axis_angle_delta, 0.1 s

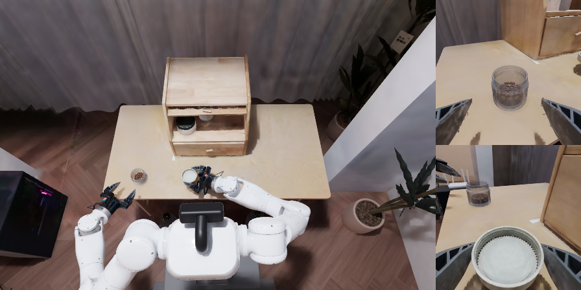R 381 93 53, 38 85 -37, 91 -41 1, 78. L 317 406 82, 83 -40 -39, -44 -90 0, 86. Camera -120 -49 1350, 46 -1 -89, -3 -100 -1

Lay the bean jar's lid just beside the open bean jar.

right position: 0.0 3.7 0.2; rotation: 0.78 0.43 -0.45 1.1; gripper: 3.7
left gripper: 8.6
